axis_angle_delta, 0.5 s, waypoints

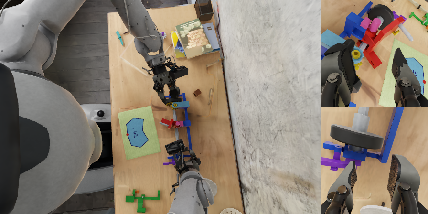R 412 -89 103, 6 42 -91, 95 25 18, 42. L 369 152 156, 26 -92 -31, -84 -37 40, 44. Camera 310 -26 949, 2 19 -98, 99 -10 0

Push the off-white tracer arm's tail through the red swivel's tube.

right position: -5.4 -13.7 -0.5; rotation: -0.06 -0.11 0.99 29.4; gripper: 4.5
left position: -8.2 -2.5 -1.3; rotation: -0.34 0.62 0.71 46.5; gripper: 4.0
